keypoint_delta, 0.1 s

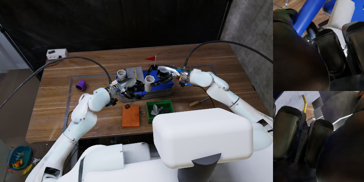R 76 798 647, -85 48 -23, 31 7 -95, 47, tips 32 -130 246, 33 -191 247, 32 -137 143, 51 -142 133, 63 -144 118. L 32 774 542, 65 76 -7, 4 5 100, 15, tips -38 153 232, -40 178 232, -17 148 143, 1 155 132, 19 160 122. Camera 1039, 0 81 59, 100 0 0

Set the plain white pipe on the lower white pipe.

R473482514509498464479492552t500501500i500500500l500500500 L489518497477517487479518517t500500500i500500500
